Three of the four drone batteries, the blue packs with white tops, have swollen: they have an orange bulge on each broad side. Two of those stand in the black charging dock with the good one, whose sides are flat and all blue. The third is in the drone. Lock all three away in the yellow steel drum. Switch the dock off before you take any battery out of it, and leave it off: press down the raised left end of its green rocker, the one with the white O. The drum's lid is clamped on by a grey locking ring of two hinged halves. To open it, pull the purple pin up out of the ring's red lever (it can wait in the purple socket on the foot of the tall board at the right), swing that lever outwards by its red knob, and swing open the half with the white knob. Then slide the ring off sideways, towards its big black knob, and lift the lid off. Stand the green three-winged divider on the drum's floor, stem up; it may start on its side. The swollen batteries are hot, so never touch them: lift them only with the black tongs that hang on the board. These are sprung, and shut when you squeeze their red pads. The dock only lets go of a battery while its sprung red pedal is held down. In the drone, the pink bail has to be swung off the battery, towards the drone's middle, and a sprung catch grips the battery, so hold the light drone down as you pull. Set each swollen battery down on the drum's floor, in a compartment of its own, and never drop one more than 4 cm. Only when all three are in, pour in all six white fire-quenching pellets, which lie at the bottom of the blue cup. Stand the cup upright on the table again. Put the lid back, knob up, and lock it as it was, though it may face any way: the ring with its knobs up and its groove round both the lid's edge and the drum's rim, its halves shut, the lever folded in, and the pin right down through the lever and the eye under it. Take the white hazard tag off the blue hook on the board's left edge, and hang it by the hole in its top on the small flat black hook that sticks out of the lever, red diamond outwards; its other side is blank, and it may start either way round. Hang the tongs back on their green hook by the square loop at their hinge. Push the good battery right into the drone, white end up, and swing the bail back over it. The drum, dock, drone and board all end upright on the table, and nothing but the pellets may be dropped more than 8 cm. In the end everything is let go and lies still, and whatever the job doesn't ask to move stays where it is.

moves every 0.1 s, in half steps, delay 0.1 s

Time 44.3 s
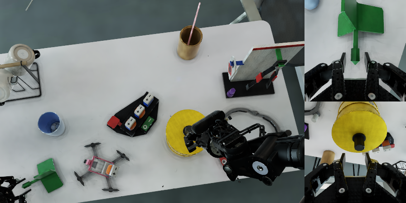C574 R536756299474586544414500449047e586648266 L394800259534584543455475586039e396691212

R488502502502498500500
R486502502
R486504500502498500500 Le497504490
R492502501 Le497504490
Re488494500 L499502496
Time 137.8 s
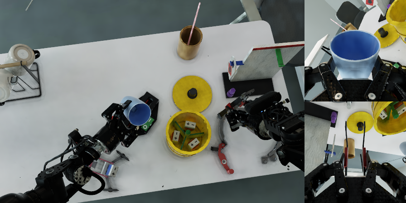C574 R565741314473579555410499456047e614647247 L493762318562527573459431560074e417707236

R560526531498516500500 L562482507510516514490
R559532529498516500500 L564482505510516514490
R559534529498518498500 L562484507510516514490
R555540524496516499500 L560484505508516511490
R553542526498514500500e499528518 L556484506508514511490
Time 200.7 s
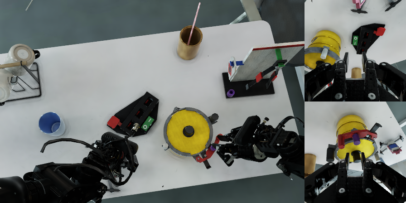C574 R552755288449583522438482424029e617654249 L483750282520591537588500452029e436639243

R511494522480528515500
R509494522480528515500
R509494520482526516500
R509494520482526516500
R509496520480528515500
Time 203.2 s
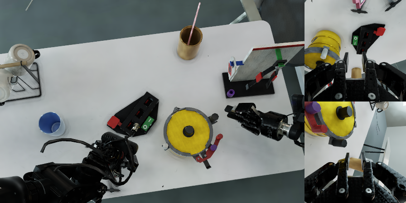C574 R560750310428555542461417540029e621666249 L483750282520591537588500452029e436639243

hold
hold
R503500507495512507500
R506500515488524516500
R508502517485528518500
R506504517483528518500
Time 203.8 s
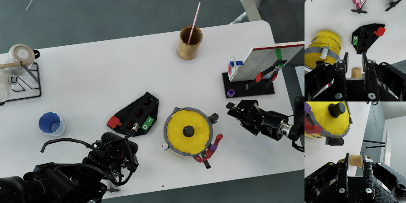C574 R561750313429551548473417549029e621667249 L483750282520591537588500452029e436639243

R506504515483528518500
R506506515485526518500
R506506515485528518500
R506506515485528518500
R504506513485528518500
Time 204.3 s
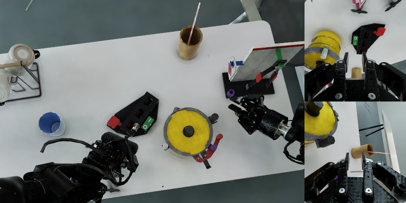C574 R563750319435547560503423564029e621669249 L483750282520591537588500452029e436639243

R504508513485528518500
R504508513486528516500
R506508515486528516500
R504508515485528518500
R504510515486528516500
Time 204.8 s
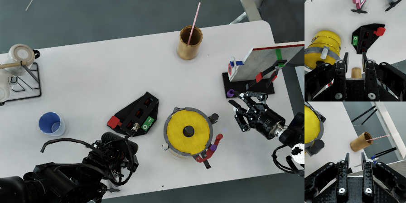C574 R565751323445546570534435568029e621671250 L483750282520591537588500452029e436639243

R504508515486528516500e502512498
R504508515485528518500e502514498
R506512511483530518500
R505514511484528516500
R500510512484528516500
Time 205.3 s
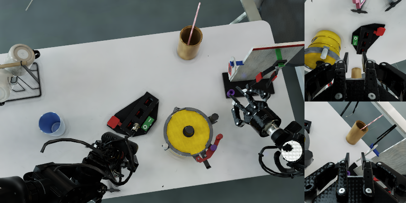C574 R568754328458548577562453563029e620673251 L483750282520591537588500452029e436639243

R504512513484528514500
R500510512486528514500
R502512512486528516500
R500514512484528516500
R504514513484528514500
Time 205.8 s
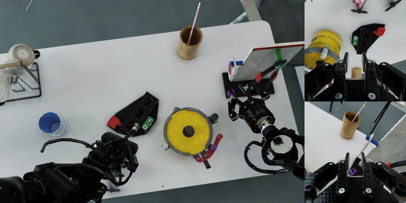C574 R569757332473555579583472548029e618675253 L483750282520591537588500452029e436639243

R502510512484526514500
R504512513484528514500
R504508515486524512500
R500508512488520510500
R502506512488520510500
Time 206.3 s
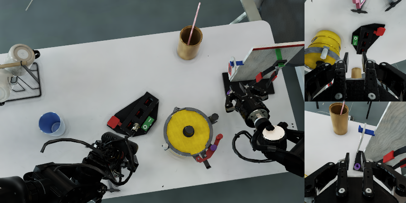C574 R571760335485564575595490528029e616677256 L483750282520591537588500452029e436639243

R501508510488520510500
R504506513489520508500
R503508510489520508500
R501502508495510505500
hold
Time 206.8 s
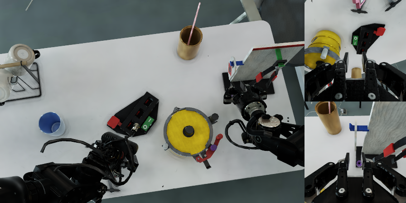C574 R572762337492570570599500511029e613678259 L483750282520591537588500452029e436639243

hold
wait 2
R500506516
R498512530
R493512531
R494512525
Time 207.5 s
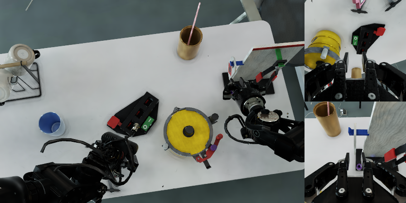C574 R572764342492570571599500511029e611680260 L483750282520591537588500452029e436639243

R495510521
R495510518
R496508516
R496508512
R496506512
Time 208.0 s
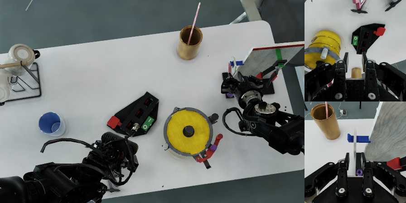C574 R571766347492570571599500511029e608682263 L483750282520591537588500452029e436639243

R496506512
R496506512
R496508512
R495506507
R496502501
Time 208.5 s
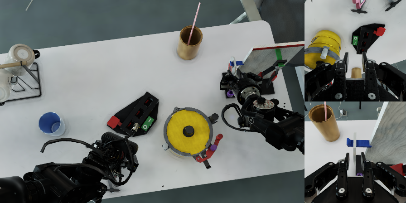C574 R571767350492570571599500511029e606683264 L483750282520591537588500452029e436639243

hold
hold
hold
R498500498500500500470
R498500498500500500470
R500500500500500500483
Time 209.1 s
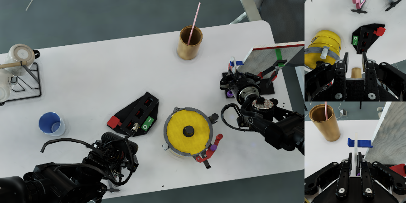C574 R571767350492571570599501511011e605684264 L483750282520591537588500452029e436639243

R502500500500500500495
R502500500500500500495
R502500500500500500495
R502490500
R502480502
R498482502
R496490501
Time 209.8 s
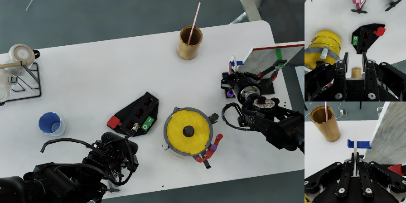C574 R571765350492571570599501511006e606683264 L483750282520591537588500452029e436639243

R478496499
R462498497
R448498495
R450498495
R455496477
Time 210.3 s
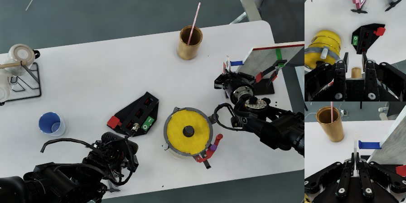C574 R565765349492571570599500511006e604682265 L483750282520591537588500452029e436639243

R462494456
R482494441500492500495
R501496437502484500495e533472482
R524502445504474499495e542470472
R531502454505466497495
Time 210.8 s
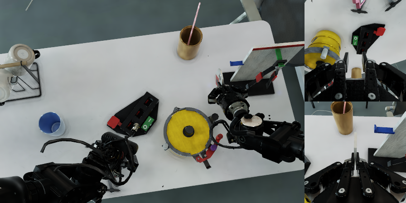C574 R559764336485570570598500520006e607680263 L483750282520591537588500452029e436639243

R542504458505466497495
R543508456504466499495
R545510456504468499495
R547510454505468497495
R549510455505466497495
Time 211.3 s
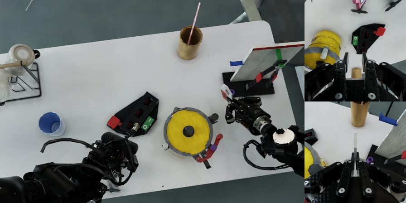C574 R567766324463567564585497553006e618675253 L483750282520591537588500452029e436639243

R549512455505466497495
R551512453505466497495
R550512449505466497495
R552512449507468497495
R550514447505468497495
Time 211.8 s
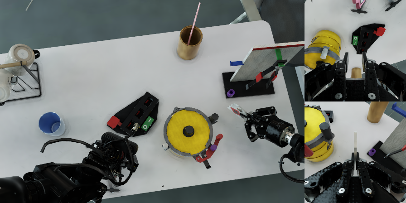C574 R577768311444564552562492578006e624674247 L483750282520591537588500452029e436639243

R550516445503468496495
R548514446505468497495
R544516444505468495495
R539518441503468496495
R525518437503470496495
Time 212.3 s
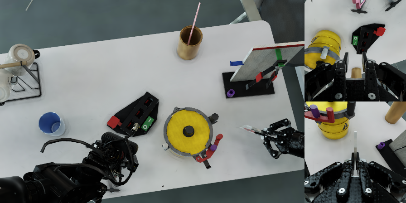C574 R588770297432564535535487593006e625677244 L483750282520591537588500452029e436639243

R516518434505470497495e508518487
R499516433502472498495e508514485
R496518431502474498495
R477512438504476501495
R464512444502478498495
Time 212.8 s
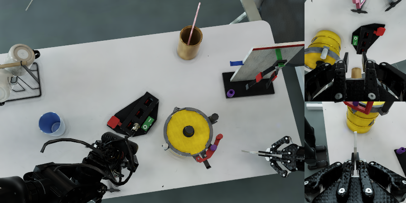C574 R589775279426565518509482598006e626680242 L483750282520591537588500452029e436639243

R450506452502478500495
R443502463504480501495
R435502474504482501495
R432500482502482500495
R431498490502484500495e500506500
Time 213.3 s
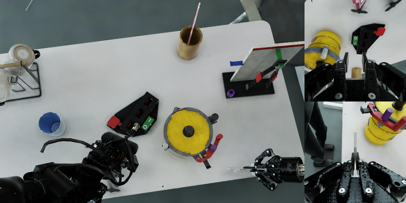C574 R576777268425566505489480598006e626679242 L483750282520591537588500452029e436639243

R432496494504486503495e500510500
R445500488500488502495
R453500491500490500495
R458498498502492500495
R464498499
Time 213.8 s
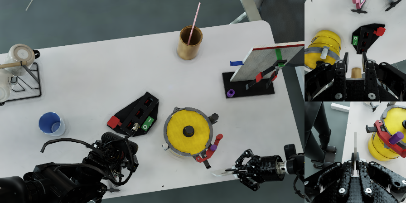C574 R562777267425566498479479596006e625681244 L483750282520591537588500452029e436639243

R472498498500496500495
R476498499500494500495
R478498499
R480498499
R482498499502496500495
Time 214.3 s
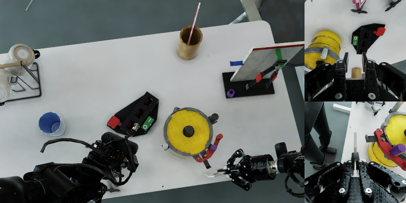C574 R556777266425566496476479595006e624682246 L483750282520591537588500452029e436639243

R482498499
R482498499
R484498500500496502495
R490498501
R494498501
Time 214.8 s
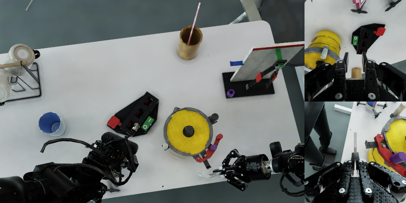C574 R553777266425566494474478594005e623682247 L483750282520591537588500452029e436639243

hold
hold
R499500504500500498495
R501502508
R498500514
R493500519
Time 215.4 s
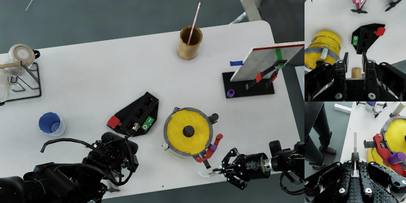C574 R553777267426567494474479594005e623682247 L483750282520591537588500452029e436639243

R489498521
R489500519
R492500517
R492500515
R494500511
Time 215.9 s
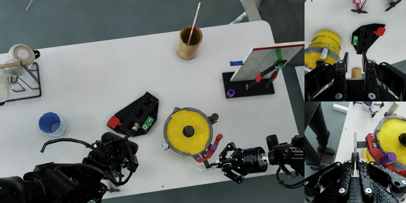C574 R551777271425566494474479594005e621683250 L483750282520591537588500452029e436639243

R495500509
R497504506
R499510504
R500514500
R498514498
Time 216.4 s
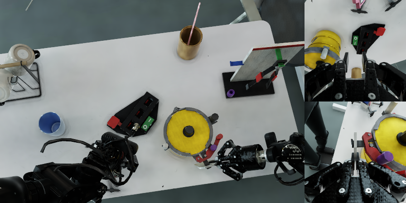C574 R550778273426567494474478594005e620684251 L483750282520591537588500452029e436639243

R498508498
R500504498
hold
hold
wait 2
R500502498500500498514
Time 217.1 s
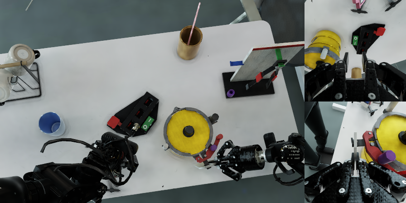C574 R550780273425566494474478594005e619686251 L483750282520591537588500452029e436639243

R500500498500500498511
R500498500500500500508
hold
R514494502
R528488502
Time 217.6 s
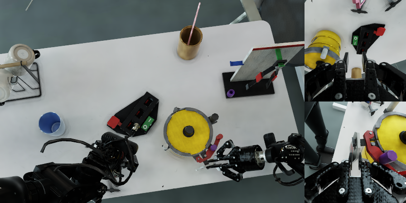C574 R550780273426567494473478594016e620685251 L483750282520591537588500452029e436639243

R538486503
R538486505
R538486499
R541484496
R540486488
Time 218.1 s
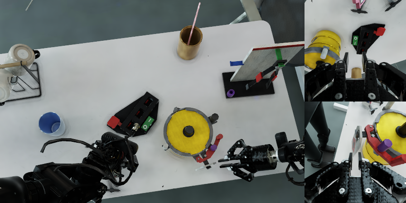C574 R559776273425566494473478594016e622682248 L483750282520591537588500452029e436639243

R535486483
R527488480
R523490481
R518492484
R516494486
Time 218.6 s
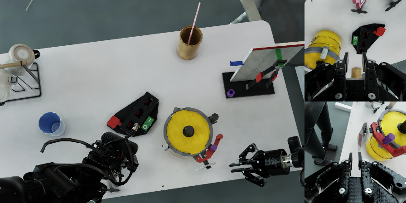C574 R566773269426567494473478594016e626678243 L483750282520591537588500452029e436639243

R514494490
R512496490
R512496490
R512496490
R510496489
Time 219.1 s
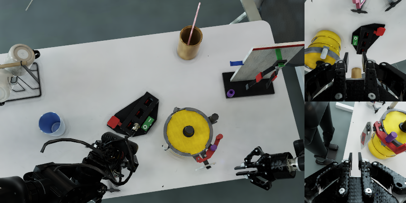C574 R570772266426567495473478594016e627676241 L483750282520591537588500452029e436639243

R510494489
R505496495
hold
hold
hold
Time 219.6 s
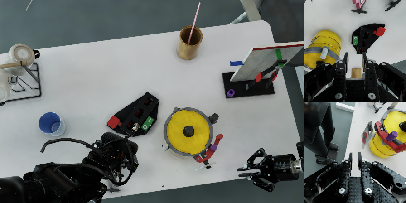C574 R571771265426567495474478594016e627676240 L483750282520591537588500452029e436639243

hold
hold
hold
hold
hold
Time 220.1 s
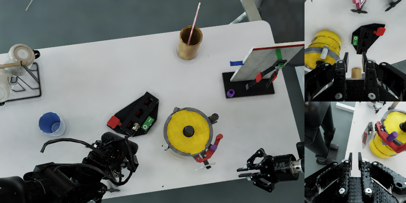C574 R571771265426567495473478594016e627676240 L483750282520591537588500452029e436639243

hold
hold
hold
hold
hold
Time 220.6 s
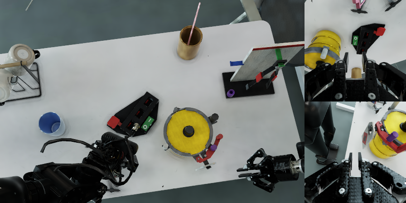C574 R571771265426567494473478594016e627676240 L483750282520591537588500452029e436639243

done
